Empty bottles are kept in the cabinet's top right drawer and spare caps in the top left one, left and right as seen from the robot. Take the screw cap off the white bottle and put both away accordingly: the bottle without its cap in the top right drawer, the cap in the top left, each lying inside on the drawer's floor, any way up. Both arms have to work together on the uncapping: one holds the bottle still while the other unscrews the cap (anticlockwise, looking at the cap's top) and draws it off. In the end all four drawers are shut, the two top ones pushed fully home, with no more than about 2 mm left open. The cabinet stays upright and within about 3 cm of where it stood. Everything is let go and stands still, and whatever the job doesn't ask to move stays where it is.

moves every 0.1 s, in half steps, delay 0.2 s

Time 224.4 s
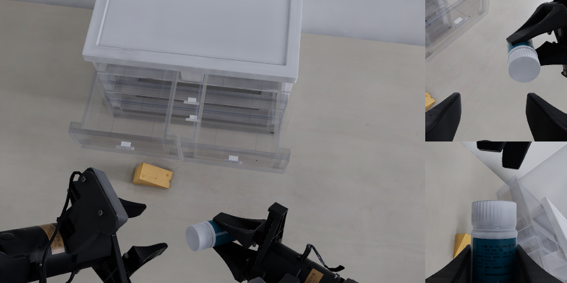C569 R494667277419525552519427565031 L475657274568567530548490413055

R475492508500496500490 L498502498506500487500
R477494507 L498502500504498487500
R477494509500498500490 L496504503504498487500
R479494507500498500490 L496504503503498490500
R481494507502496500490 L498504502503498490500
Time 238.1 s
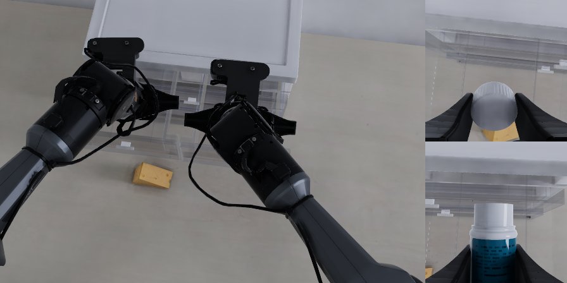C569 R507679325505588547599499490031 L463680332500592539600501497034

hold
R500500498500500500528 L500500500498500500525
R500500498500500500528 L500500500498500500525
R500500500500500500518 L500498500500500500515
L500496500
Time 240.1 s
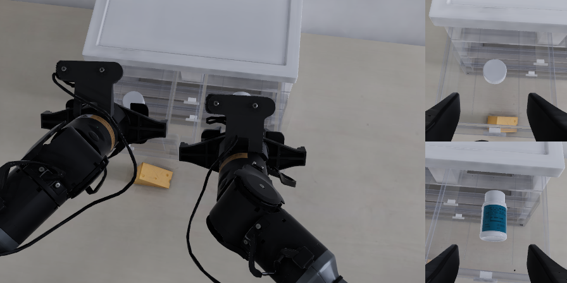C569 R506661307504574568600499496058 L461659314505577563600501492057

R489522439 L494506430512506498500
R492542459502502502500 L497530448510506499500
R494560475502508502500 L497556464508504501500
R496562484502508502500 L499560476506502501500
R497566494502510500500 L501566490506502499500
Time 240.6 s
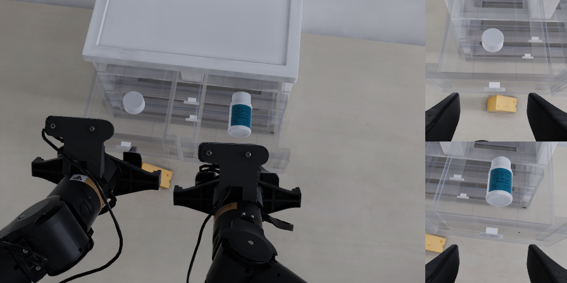C569 R505669297504573569600500495058 L459666302506574567599502489057

R496574503500510498500 L504570499506502497500
R497570505500508498500 L505564503506504497500
R502550528 L510548531
R503530552 L512532559
R506516568 L512518573
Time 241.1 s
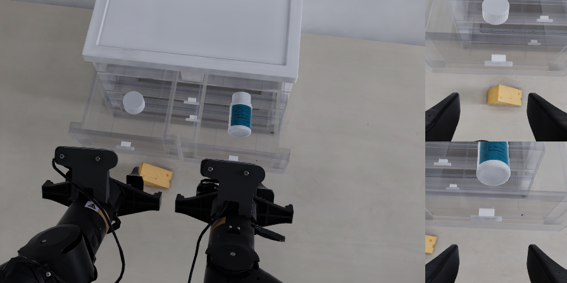C569 R504680298508572569599500489058 L460677302508572569599500489057

R509506574 L513506575
R507504580 L516498581
R508504584 L514498585
R505504566 L514500567
R506504568 L514500569
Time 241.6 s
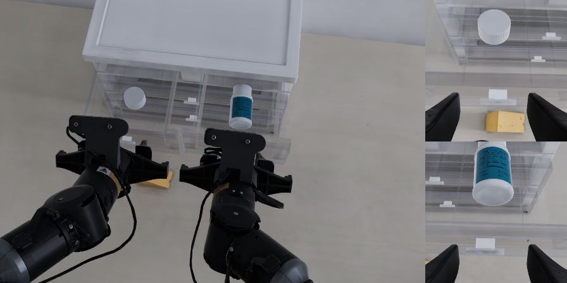C569 R506682313508572569599500488058 L461680318507572569599501489057

R507506574 L515502575
R505506564 L513502563
R503506562 L513502563
R503506560 L513500563
R505506560 L511500561
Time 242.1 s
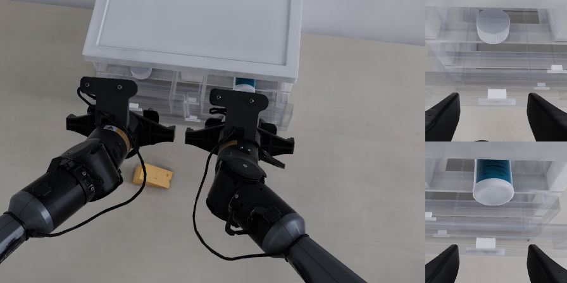C569 R508682327508572569599500488058 L463680331507572569599501489057

R502506542 L508500543
R501506534 L509502537
R500506530 L507502535
R502506528 L507500533
R503504524 L506500525
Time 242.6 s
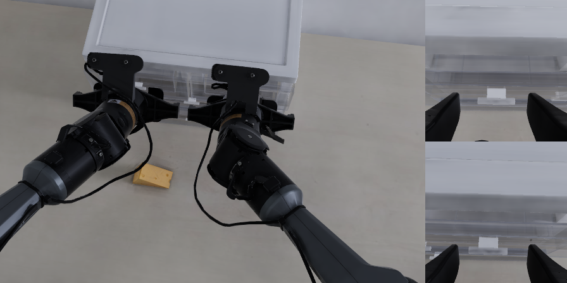C569 R509682336508572569599500489058 L464681340507573568599501488057

R503504520 L505500520
R503506520 L505500518
R503506518 L504500516
R503506520 L504500512
R502506516 L503500508
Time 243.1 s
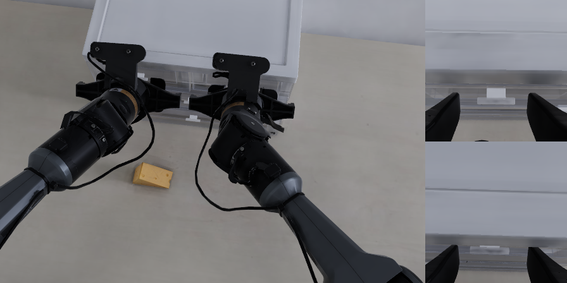C569 R509683340508572569599500489058 L465681344508573568599501488057

R502504512 L503500506
R503504510 L503500506
R503504510 L503500506
R503504510 L503500504
R503504510 L503498504
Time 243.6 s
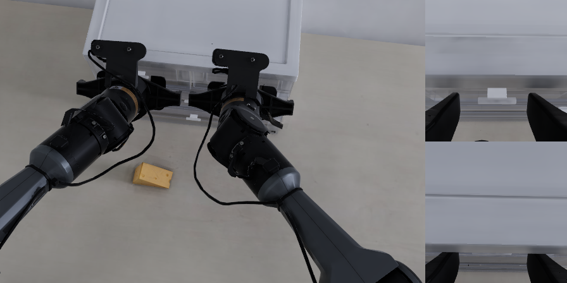C569 R509683341508573568599500489058 L465681344508573568599501488057

R503504508 L502498502
R503502506
R503502506
R501502506
R503502506
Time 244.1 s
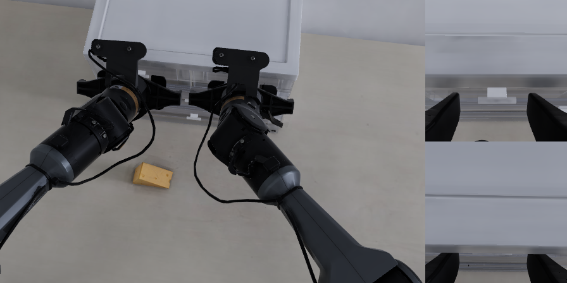C569 R509683341508573568599500489058 L465681344508573568599501488057

R503502504
R503502504
R503502504
R503502504
R501502504
R501502504
R499496476 L498492474
R494492446 L495486448
R491472426 L490470433
R486446417 L488458427
